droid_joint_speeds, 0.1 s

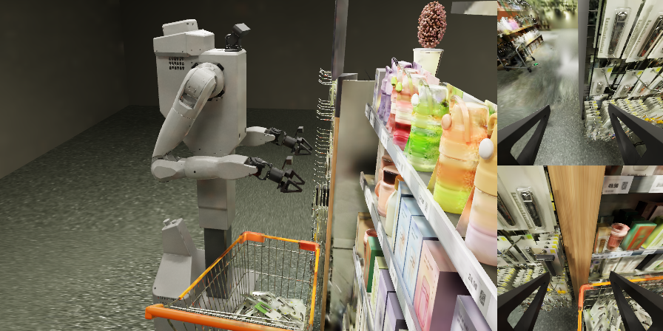R joints 30 -3 -3 126 -4 -26 0, 454 -252 1036, 94 -2 -33, -3 -100 -1, 89. L joints -31 4 3 -127 5 26 0, 449 245 1037, 94 -1 -33, -1 -100 1, 89. Torso joints -147. Base. Camera 610 -1995 1764, -20 92 -34, 98 22 0

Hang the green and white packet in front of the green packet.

[0.00, 0.00, -0.02, 0.00, 0.00, -0.06, 0.00, 0.19, 0.00, 0.00, 0.00, 0.00, 0.00, 0.00, 0.00, 0.01, 0.003, 0.000, 0.000, 0.00]
